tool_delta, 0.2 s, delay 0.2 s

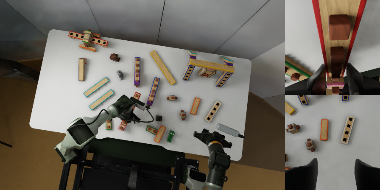R 309 1055 -50, 13 90 43, 95 1 -31, 48. L -89 1244 9, -8 95 -30, 90 -7 -44, 31. Camera 1295, 0 99 11, 100 0 0

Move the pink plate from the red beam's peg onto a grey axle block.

R500500500500500500501 L515489489515515539469
